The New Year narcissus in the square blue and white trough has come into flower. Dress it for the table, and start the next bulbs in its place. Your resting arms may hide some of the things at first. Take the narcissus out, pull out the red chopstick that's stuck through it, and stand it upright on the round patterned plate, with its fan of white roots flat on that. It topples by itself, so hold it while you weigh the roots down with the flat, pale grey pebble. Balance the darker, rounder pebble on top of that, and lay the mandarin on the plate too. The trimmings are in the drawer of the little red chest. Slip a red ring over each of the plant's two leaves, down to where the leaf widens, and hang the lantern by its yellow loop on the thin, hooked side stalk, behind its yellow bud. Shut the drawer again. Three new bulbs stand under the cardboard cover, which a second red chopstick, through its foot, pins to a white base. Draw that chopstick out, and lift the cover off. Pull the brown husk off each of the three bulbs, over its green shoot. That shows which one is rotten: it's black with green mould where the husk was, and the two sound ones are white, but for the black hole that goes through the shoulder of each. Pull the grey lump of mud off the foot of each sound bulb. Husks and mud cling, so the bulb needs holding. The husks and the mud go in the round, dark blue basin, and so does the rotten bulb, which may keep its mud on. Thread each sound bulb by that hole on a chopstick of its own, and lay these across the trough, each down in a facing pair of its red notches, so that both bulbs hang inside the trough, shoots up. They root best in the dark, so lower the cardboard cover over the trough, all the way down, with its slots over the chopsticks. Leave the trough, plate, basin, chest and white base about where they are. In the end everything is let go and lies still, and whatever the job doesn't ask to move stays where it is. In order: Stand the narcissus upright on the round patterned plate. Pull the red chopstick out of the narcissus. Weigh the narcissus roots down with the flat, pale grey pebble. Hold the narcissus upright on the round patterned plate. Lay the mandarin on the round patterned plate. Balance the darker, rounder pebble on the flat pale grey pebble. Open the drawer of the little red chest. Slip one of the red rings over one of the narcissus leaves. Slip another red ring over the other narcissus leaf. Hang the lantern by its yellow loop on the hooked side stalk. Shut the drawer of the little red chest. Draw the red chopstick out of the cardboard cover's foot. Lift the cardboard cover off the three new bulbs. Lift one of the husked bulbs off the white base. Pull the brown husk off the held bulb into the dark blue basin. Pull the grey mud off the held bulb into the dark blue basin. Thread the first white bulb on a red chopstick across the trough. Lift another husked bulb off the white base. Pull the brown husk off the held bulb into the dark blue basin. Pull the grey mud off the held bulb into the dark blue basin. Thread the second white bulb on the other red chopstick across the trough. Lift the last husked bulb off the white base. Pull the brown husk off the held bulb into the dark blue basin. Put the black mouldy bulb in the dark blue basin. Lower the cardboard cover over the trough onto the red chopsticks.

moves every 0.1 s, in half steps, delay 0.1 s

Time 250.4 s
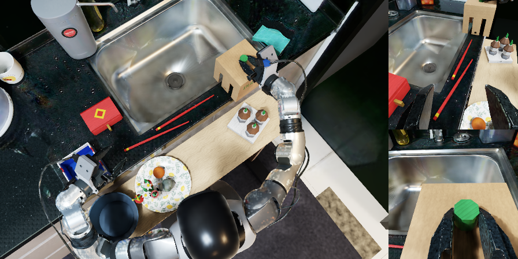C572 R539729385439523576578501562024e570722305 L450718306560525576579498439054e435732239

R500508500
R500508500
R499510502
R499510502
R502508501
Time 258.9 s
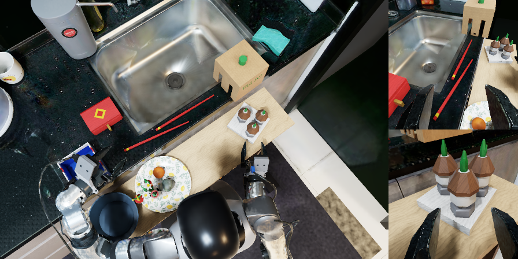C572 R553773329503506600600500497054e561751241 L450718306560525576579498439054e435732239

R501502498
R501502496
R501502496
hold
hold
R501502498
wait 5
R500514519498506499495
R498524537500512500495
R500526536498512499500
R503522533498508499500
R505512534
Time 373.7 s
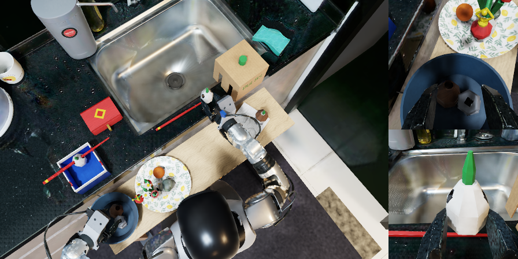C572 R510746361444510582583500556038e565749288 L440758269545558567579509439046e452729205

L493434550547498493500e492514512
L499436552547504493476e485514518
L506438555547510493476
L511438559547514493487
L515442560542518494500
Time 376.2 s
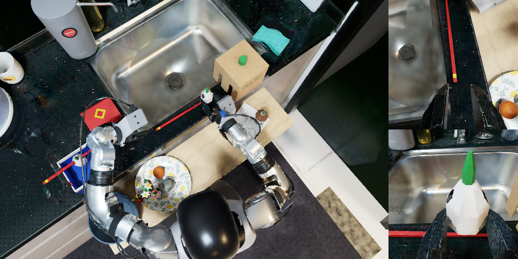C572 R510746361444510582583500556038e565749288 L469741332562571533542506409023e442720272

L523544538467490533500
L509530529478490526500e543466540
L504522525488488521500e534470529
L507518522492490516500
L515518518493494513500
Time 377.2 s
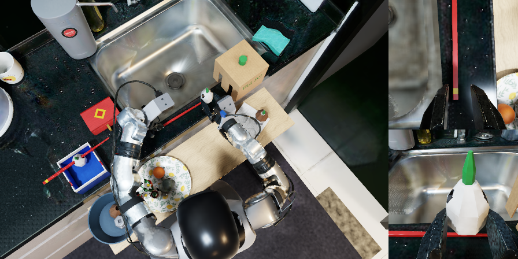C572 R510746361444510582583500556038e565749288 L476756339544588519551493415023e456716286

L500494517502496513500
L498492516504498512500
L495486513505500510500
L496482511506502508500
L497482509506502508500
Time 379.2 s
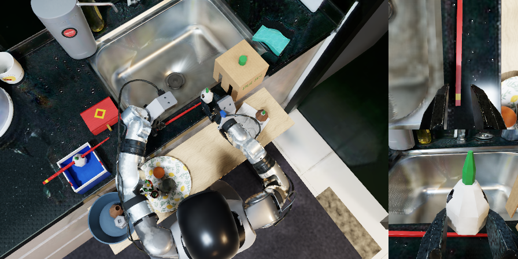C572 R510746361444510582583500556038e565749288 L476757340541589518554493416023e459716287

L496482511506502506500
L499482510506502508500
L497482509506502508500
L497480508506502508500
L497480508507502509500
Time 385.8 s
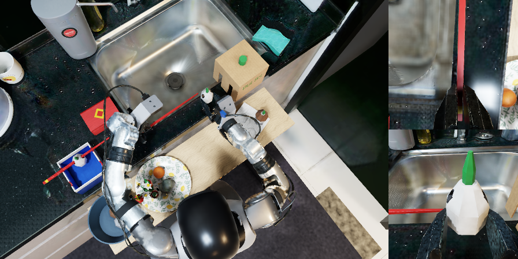C572 R510746361444510582583500556038e565749288 L462751333536591523562495421005e448714280

L481414432513516505496
L507436456511516504496
L525456488510514501496e497466484
L527472507508508503496e508470501
L521480507506504502496
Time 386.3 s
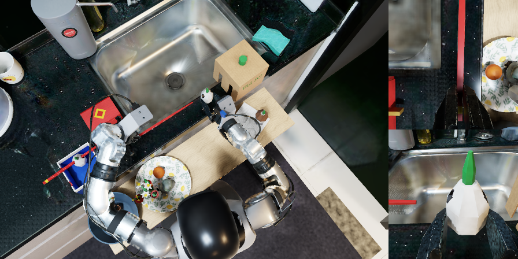C572 R510746361444510582583500556038e565749288 L460741324537590524556499417005e441708271

L513486507
L508484507505502504496
L505482510505502504496
L503482510505502504496
L501482509507502505496
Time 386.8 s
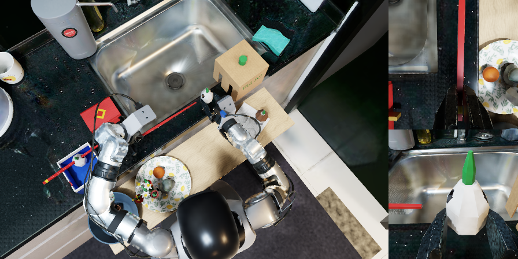C572 R510746361444510582583500556038e565749288 L462741324537590523555498417005e441707271

L501482509507502505496
L501482509507502505496
L501482509507500505496
L502482507507502505496
L502482507507502505496
L501482509508502503496
L501482509508502503496
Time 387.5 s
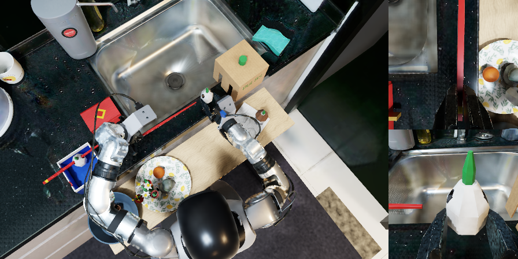C572 R510746361444510582583500556038e565749288 L462741324537590523556498417005e441707271

L501482509506502502496
L501482509506500502496
L502482507506500502496
L502482507507500505496
L502482507507502505496
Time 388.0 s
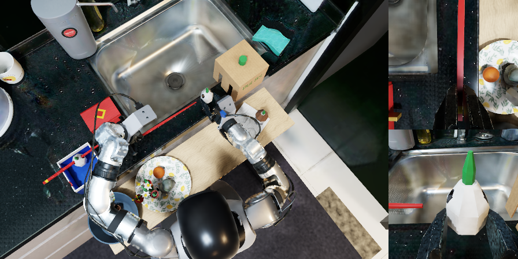C572 R510746361444510582583500556038e565749288 L462741324537590523556498417005e441707271

L501482509507502505496
L501482509508502503496
L501482509508502503496
L501482509508502503496
L501482509506502502496
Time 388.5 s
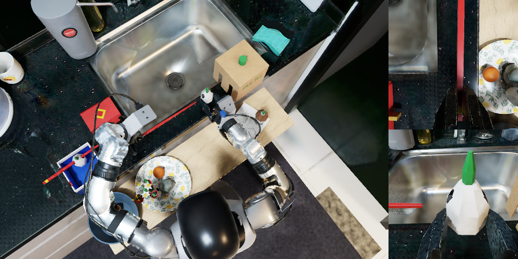C572 R510746361444510582583500556038e565749288 L462741324537590523556499417005e441707271

L501482509506502502496
L502482507505502504496
L502482507507500505496
L501484509507500505496
L501484509507502505496
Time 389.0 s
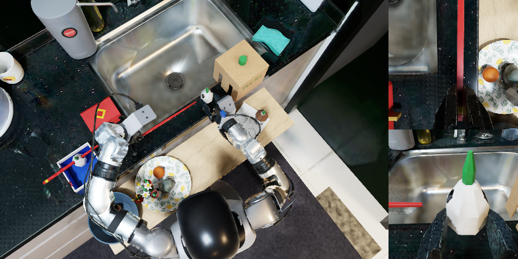C572 R510746361444510582583500556038e565749288 L462741324537590523556498417005e441707271

L501482509506502502496
L504482508506502502496
L501484509507502505496
L501484509507502505496
L502484507505502504496
R495502496 L502482507505500504496
R492504493 L501484509505500504496
R491506490 L501484509507502505496
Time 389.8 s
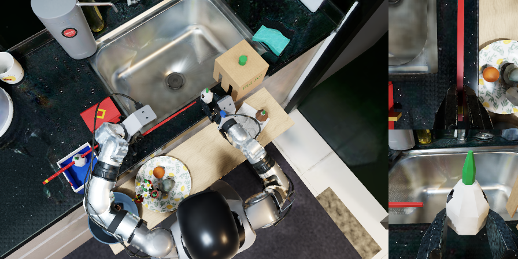C572 R509747360444510582583500556038e565750288 L462741324537590523556498417005e441707271

R489506490 L501482509507502505496
R489506490 L501482509507502505496
R489504490 L501484509507502505496
R487502489 L501484509507502505496
R485500488 L502482507507502505496
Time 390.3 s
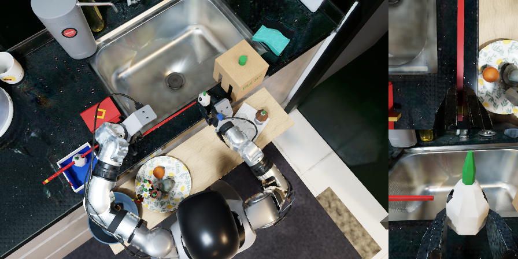C572 R507748358444510582583500556038e564751287 L462741324537590523555498417005e442707271

R488500492 L501482509506502502496
R490498492 L499484508506500502496
R490500492 L501482509507500505496
R488498492 L502484507507502505495
R488500492 L502484507505502504495
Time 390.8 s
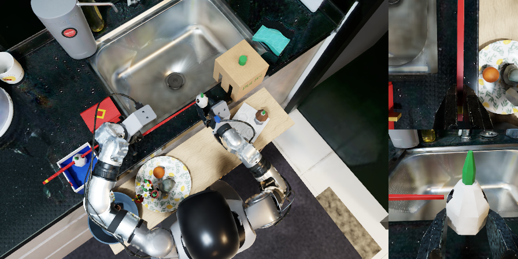C572 R505748357444510582583500556038e563751287 L462741324537590523556498417005e441707271

R487500489 L501482509508502503495
R483498488 L501482509508500503495
R486498491 L501484509507502505495
R482496490 L501484509506502502495
R484496490 L501484509505502504495
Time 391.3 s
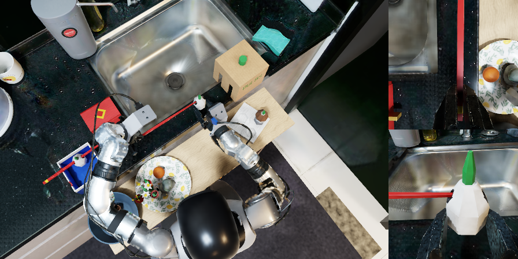C572 R504749355445510583583500556038e562752287 L462741324537590523555499417005e441707271

R482496490 L502484507505502504495
R482494490 L502484507505500504495
R481494489 L499484508507500505495
R481492489 L499484508507500505495
R480492491 L499482508507502505495
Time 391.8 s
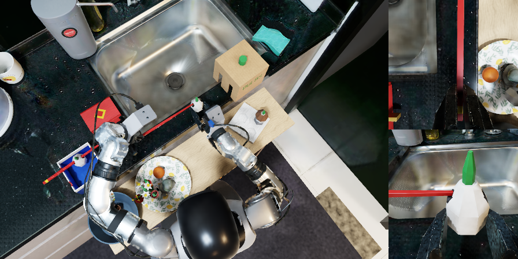C572 R501749354445511583583501555038e561753286 L462741324537590523555498417005e442707271

R479492488 L499482508507500505495
R478492490 L499482508505500504495
R479492488 L499482508506500502495
R479492488 L499482508508500503495
R479490488 L499482508507502505495
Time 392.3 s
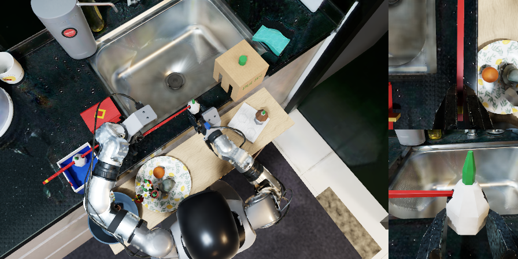C572 R499749352445511583584500555038e559753286 L462741324537590523555498417005e442707271

R484490492 L501482509507502505495
R489492496 L501482509507502505495
R491492497 L501482509507502505495
R491490497 L501482509507502505495
R491490497 L501482509507502505495
R491492497 L501482509507502505495
R491492497 L501482509508502503495
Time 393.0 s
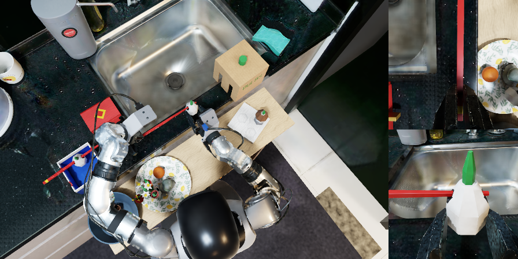C572 R498749351445511583583500555038e558754286 L463741324537590523555499416005e441707271

R491492497 L499486508506500502495
R492494497 L500490506
R492494497 L498490506
R491496497 L498490506
R491496497 L498490506
R491494497 L498490506
R492494497 L498490506
R492496497 L498490506
R492496497 L498490506
R492496497 L498492506
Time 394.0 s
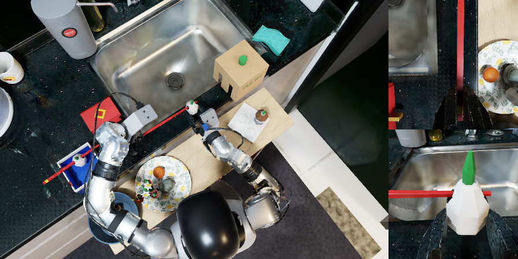C572 R498748351445510583584500555038e558754286 L463740324537590523555499416005e442706271

R492498497 L499494504
R491498497 L499494504
R491498497 L499494504
R492498497 L499494504
R492498497 L499494504
R492498497 L499494504
R492498497 L499496504
R491500495 L499496504
R493502495
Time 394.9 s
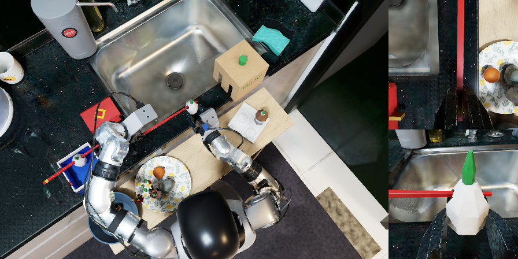C572 R498748352445510583583500555038e558754287 L462740324537590524555500416005e442706271

R495502496
R495500496
R495500496
R489498494 L508500507
R483494494 L519500513
R478494490 L524500515
R479494488 L526502516
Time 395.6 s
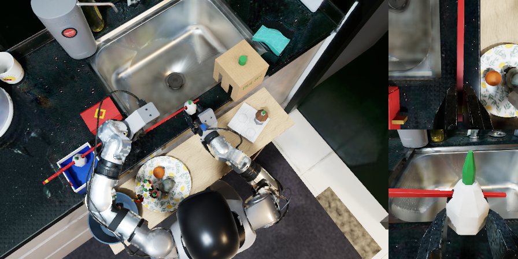C572 R496748351445510583583500556038e557754287 L465739327536590526555502416005e444706273

R479496486 L526504516
R479496486 L526504516
R479496486 L523502512
R481496487 L519502511
R485496488 L516502508
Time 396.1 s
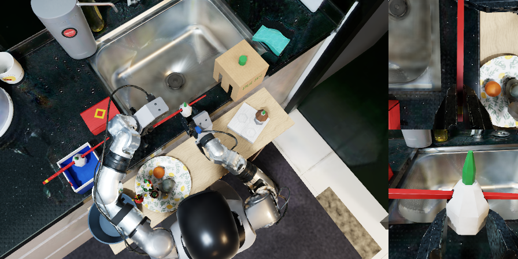C572 R492747349445510583583500555038e555754287 L471739331536590525555502416005e447705277

R490498492 L509502503e508488503
R490498492 L509502505e508488503
R486500491 L511506506
R485502488 L513506507
R483500488 L513504507
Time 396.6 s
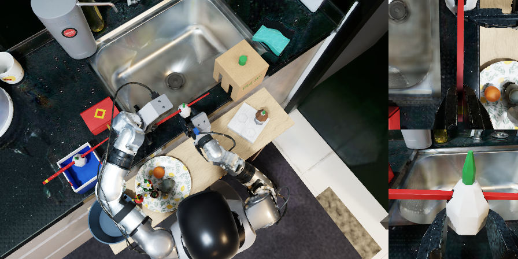C572 R492747348447510584585499553038e554755287 L473739332536590526555502417005e449704279

R483500488 L509504503
R481500487501494498490 L508504501
R479500486500492500490 L506504500
R479500486500492500490 L506504500
R479500486500490500490 L507504498
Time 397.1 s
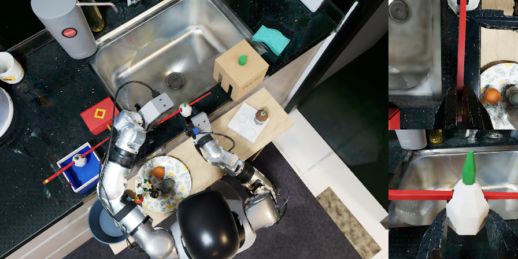C572 R493747349449509586586498551038e553755287 L473739333536590526556501417005e450704280

R479500486500490500490 L507504498
R479500486500490500490 L507504498
R479500486500490500490 L507504498
R478496490500490500490 L507504498
R477494494500490500490 L507504498
R477494494500490500490 L507504498
R479496493499492502490 L510504497
R481496489499492502490 L510504495
R482496490499492502490 L510504495
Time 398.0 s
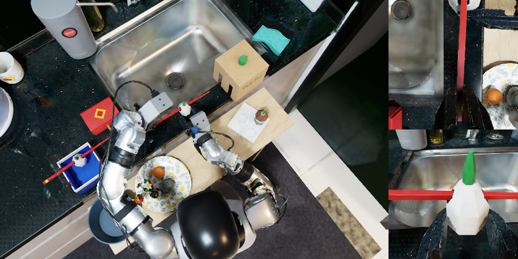C572 R492746350449509585585498552038e553754288 L473739333535590527557503418005e450704280

R482496490499492502490 L510504495
R482496490499492502490 L510504495498506499495
R482496490499492502490 L510504495498506499495
R481498489499492502490 L512504496498506499495
R481498489499492502490 L510504495
R484498490500494500490 L510504495
R491498495 L510504495
R491498495 L508504494
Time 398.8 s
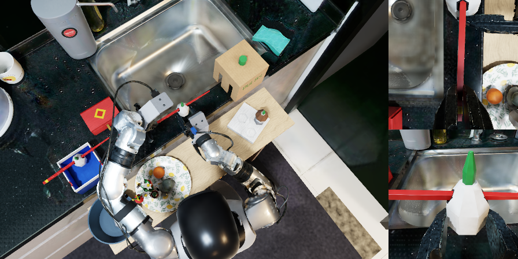C572 R491746349447510584584498553038e552754288 L473739333535590527557503418005e450704280

R491498495 L508504494
R491498495 L508504494
R493498495 L508504496
R493498495 L508504496
R493498495 L508504496
R493498495 L508504496
R493498495 L508504496
R493498495499496502516 L508504496
R493498495499496502516 L508504496
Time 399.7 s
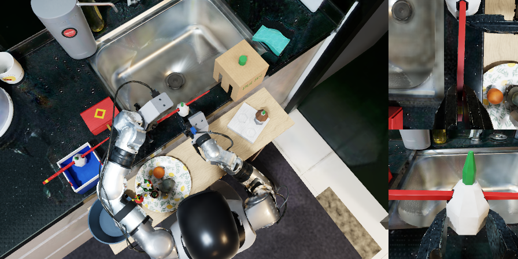C572 R490746349447510584584498554039e552754288 L473739333535590527556503417005e450704280

R495498496499498502513 L508504496
R508494507 L501504496
R508494507 L499504497
R509496505 L496502499
R509496505 L496502499
